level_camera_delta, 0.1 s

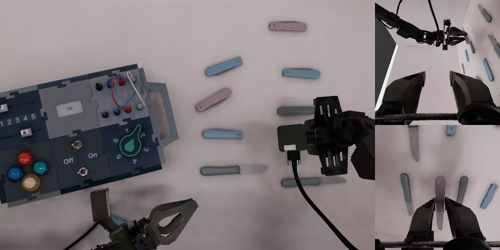R 352 780 43, 0 100 0, -8 0 100, 19. L 75 651 -81, 84 0 54, 1 100 -1, 44. Camera 844, 11 99 9, 99 -11 0

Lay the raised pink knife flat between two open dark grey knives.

R506519505501506500481 L500500500500500500501
